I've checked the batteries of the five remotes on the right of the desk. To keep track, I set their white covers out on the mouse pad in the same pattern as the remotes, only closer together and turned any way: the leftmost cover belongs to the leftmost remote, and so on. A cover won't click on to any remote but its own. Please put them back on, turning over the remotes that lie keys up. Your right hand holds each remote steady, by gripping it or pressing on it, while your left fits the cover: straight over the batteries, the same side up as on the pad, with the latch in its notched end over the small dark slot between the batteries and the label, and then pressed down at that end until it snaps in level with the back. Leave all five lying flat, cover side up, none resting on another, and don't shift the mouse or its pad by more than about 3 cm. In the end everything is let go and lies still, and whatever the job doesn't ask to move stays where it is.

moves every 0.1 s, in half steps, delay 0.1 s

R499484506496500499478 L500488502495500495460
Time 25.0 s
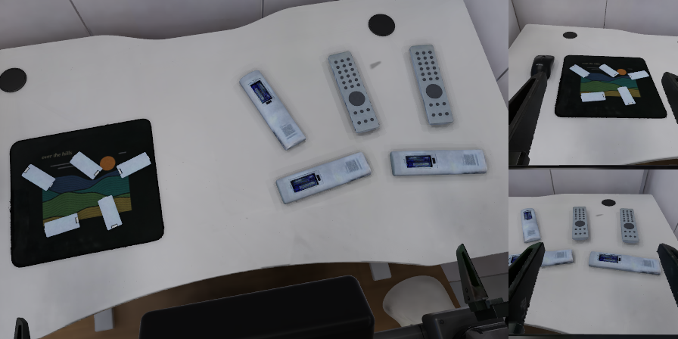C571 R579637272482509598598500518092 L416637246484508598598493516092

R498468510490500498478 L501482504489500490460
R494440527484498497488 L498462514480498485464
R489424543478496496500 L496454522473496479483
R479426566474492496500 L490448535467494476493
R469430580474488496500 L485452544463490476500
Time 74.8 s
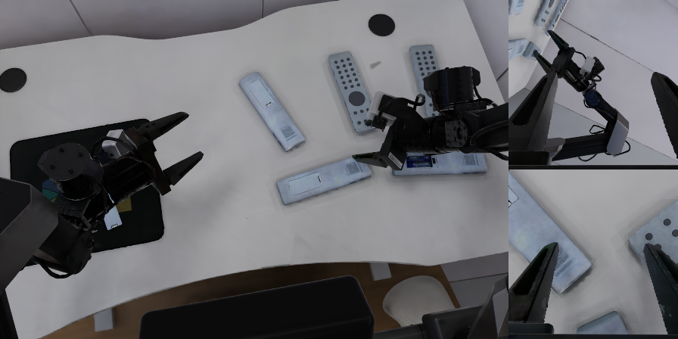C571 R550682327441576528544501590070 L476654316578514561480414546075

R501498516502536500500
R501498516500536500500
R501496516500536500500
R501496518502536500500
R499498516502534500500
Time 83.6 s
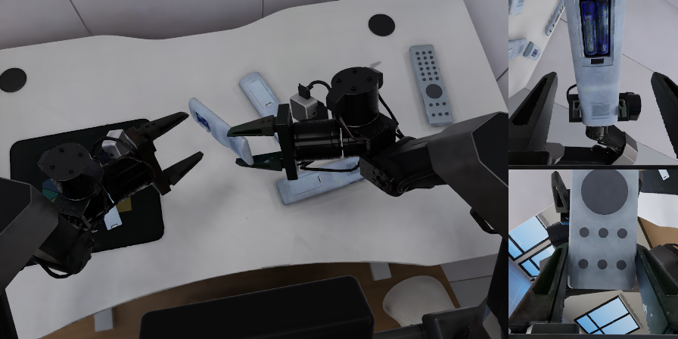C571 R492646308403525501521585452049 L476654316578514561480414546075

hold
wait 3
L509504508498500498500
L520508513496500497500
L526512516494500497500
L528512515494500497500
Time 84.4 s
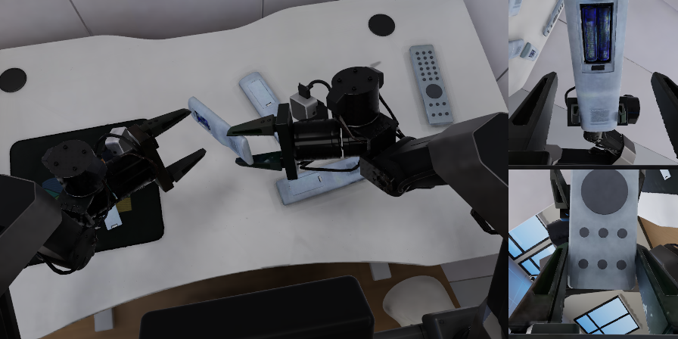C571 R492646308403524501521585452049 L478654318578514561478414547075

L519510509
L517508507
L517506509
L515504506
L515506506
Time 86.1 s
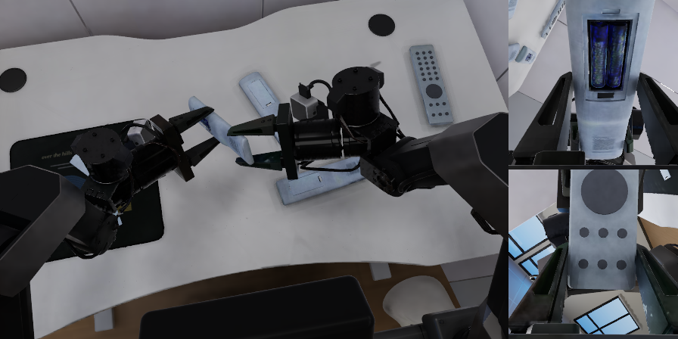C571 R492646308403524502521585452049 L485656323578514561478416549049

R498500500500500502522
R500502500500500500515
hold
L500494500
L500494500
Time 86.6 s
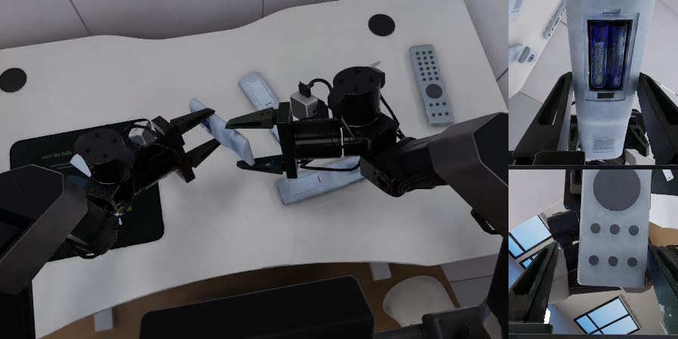C571 R492645308403523502520586453070 L485658323578515561478416550049

L500496500
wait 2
R514492490
R529484482
R545478475507496497500
R555478472511494494500
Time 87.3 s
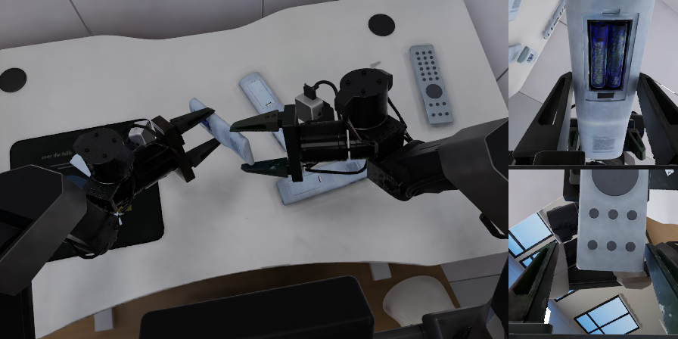C571 R495643306403524501520586454070 L485657323578515561478416550049

R545494473520492489500 L499508492497500506490
R528510476529488486500 L499516484494500509490
R516524478527486482500 L499520480487502518490
R511528482527486482500 L498522477482502525490
R506526485531486483500 L498516477481502529490
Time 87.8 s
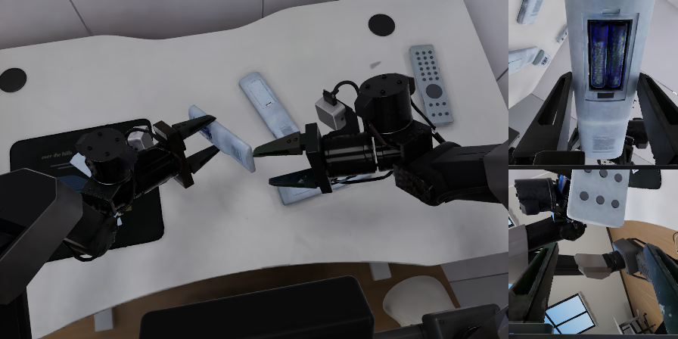C571 R503646299407535497535591476070 L484662320576527559486418555049

R505526485531486483500 L499508480485502530490
R505526483529486482500 L501506480483504530490
R505528483531486485500 L502510478483504532490
R503526482531484485500 L499510480483502532490
R505528483529484482500 L502512478481504531490
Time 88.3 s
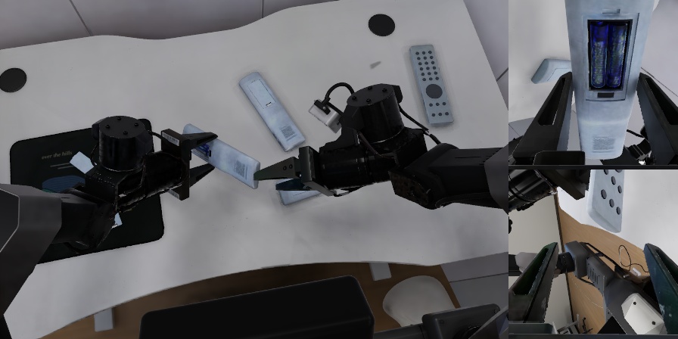C571 R505653296413549499549587509070 L483668314565557551510428568049

R505530481529486482500 L502514478481504531490
R505530481531486483500 L502516478481504531490
R505530481531484483500 L502518476481504531490
R505528481531484483500 L502522476481504531490
R505530481531484483500 L502526476478504533490
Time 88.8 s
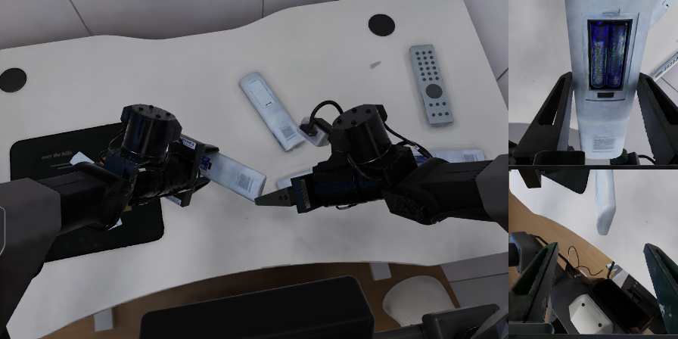C571 R506660292422563504559571540070 L482672309546580539529445578049

R503530480529484482500 L502528476478504533490
R503530480529484482500 L502530476478506533490
R503530480531484485500 L502532476476506533490
R505530479531484485500 L502534476476504533490
R507534479529484482500 L500536476478504535490
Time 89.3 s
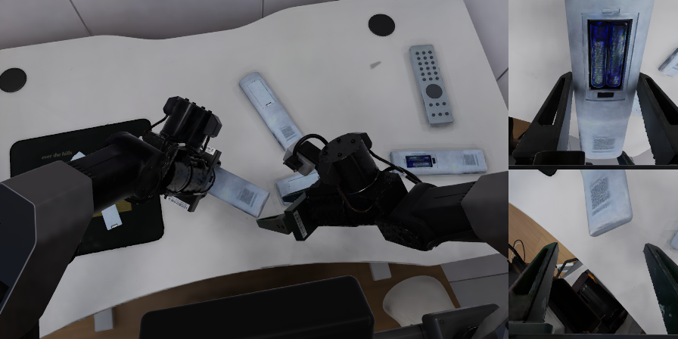C571 R507667289431571514560546565070 L481677304522595523544470585049

R505532479529484482500 L500536478478504533490
R505532479529484482500 L501538480479504531490
R505532479529484482500 L499540482482502525490
R505530481527486484500 L499542482485502520490
R503528480520488487500 L497540483490502513490
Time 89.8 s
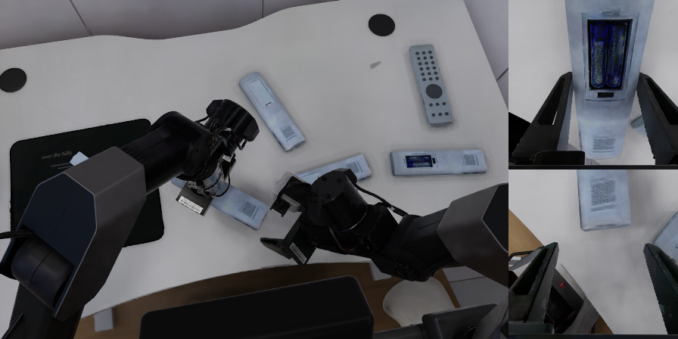C571 R509674285440575526555516582070 L480683300499600508550493587049

R505524483516490490500 L498536488495502507490
R504516490509496493500 L496522489
R503514492505498495500 L495520491
R501512492505496497500 L497520495
R503512492 L497516495
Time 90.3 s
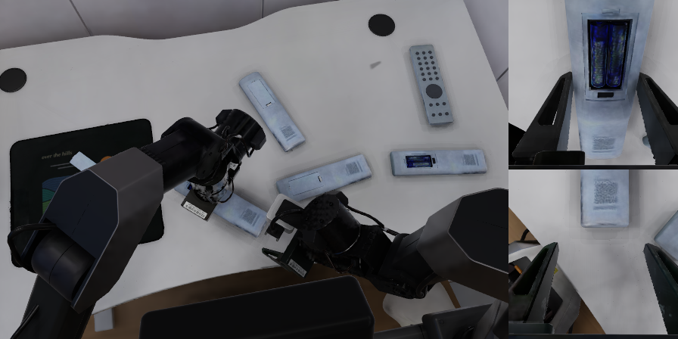C571 R509678282443576531551503586070 L481689299495600506551497586049

R503512494503498496500 L495516495
R503512494 L495518495
R503510494 L497516495
R503506496 L495516495
L495518495
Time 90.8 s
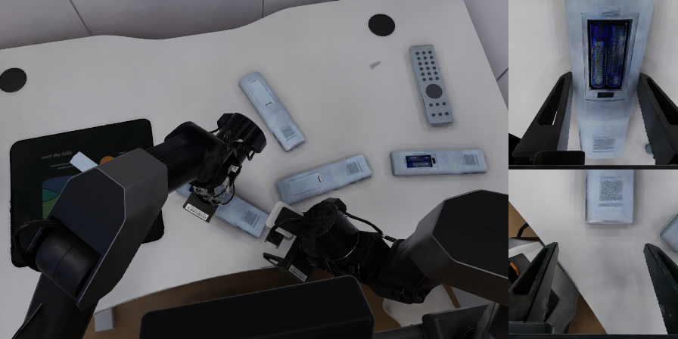C571 R509681281443576532550501587070 L481692299495600506551497586049

L495514495498500502520
L494508497498498502520
L494504497498498502514
L495504495
L495504495
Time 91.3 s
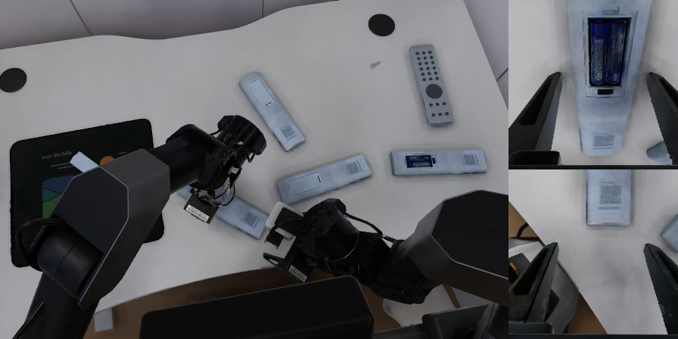C571 R509681281443576532550501587070 L481693299495600506551497586068

L494504497
L496504497
L496502497
hold
L498484500
L500466500
L495444503500500500473
L495424507502502498473
L495438507502502498486
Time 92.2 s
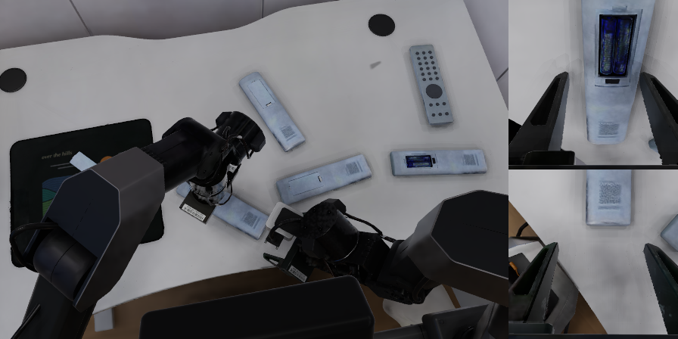C571 R509681281444576532550501587070 L479687298493600504550500586050

R489500506 L471458514
R478502513 L446472520502502500500
R480502511 L451480516
R480500513 L446486518502500500500
R475500514 L436494518
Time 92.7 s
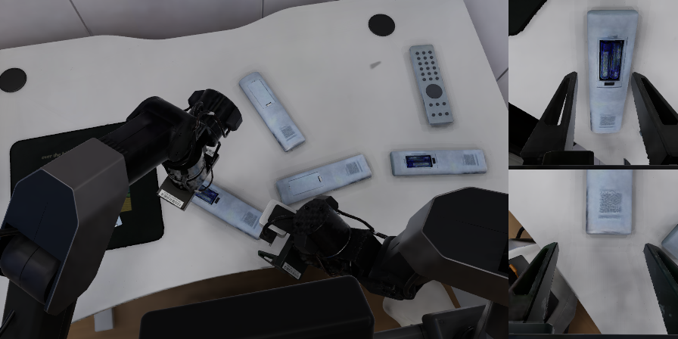C571 R507682282444576532550501587070 L471679301494600505552499585042

R480498513 L449496516
R482500513 L448496518502498500500
R478500513 L442496521502504500500
R475500514 L429496523
R477500515 L427496523
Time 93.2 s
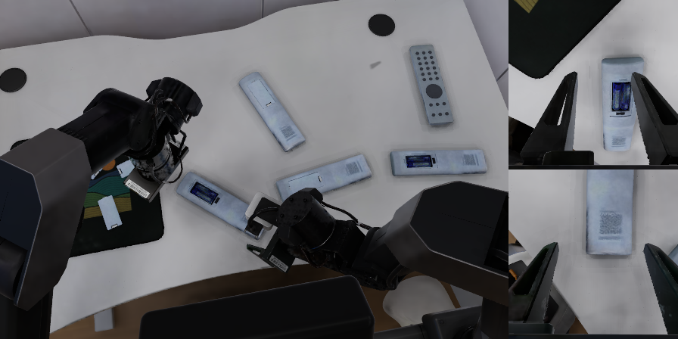C571 R502682285444576532550501587070 L458678305493600506555499584042

R482500513 L431498523502500500500
R484500510 L434500522
R484500510 L438502518
R486500510 L440504519502500498500
R491500507 L445504517
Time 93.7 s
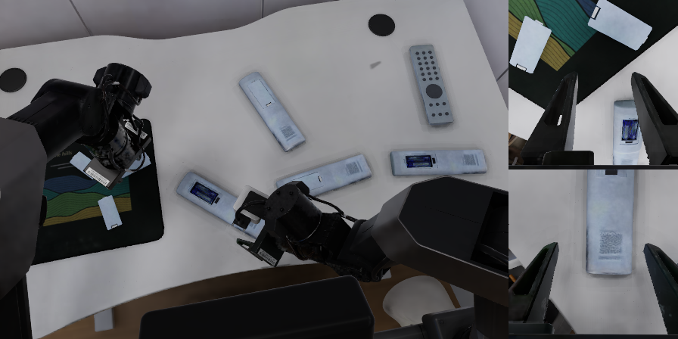C571 R498682287444576532550501587070 L442679310492599506556499583042

R497500504 L447506516502500500500
L451508514
L455510515
L457512513500500500500
L460514512
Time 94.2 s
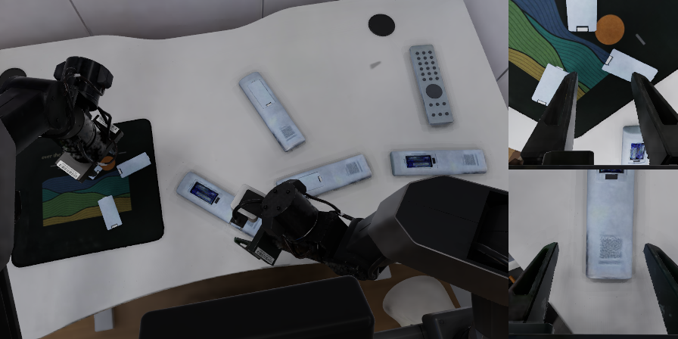C571 R497682288444576532550501587070 L430680313492599507557499582042

L464514512
L468512513502500500500
L470512511
L472510510
L483506505
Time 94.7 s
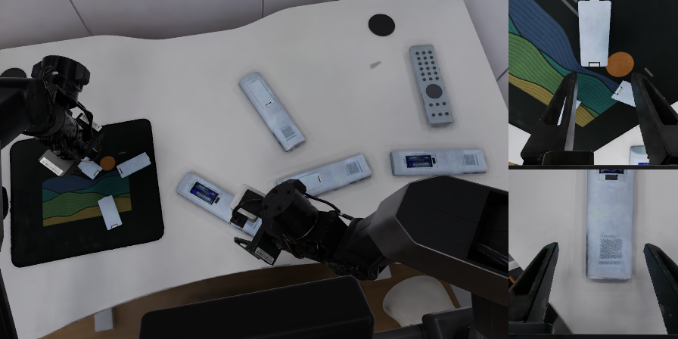C571 R497682288444576532550501587070 L422683315491599507558499582042

L487506506
L487506508
L489506508
L489506506
L489506506
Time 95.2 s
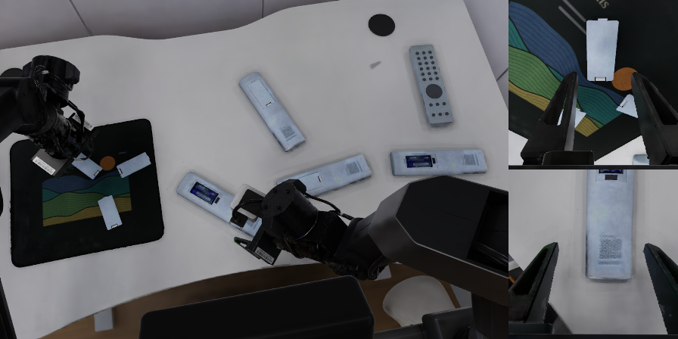C571 R497682288444576532550501587070 L419684316491599507557500582042

L491504505
L489504506
L489504506
L491504507
L497502504
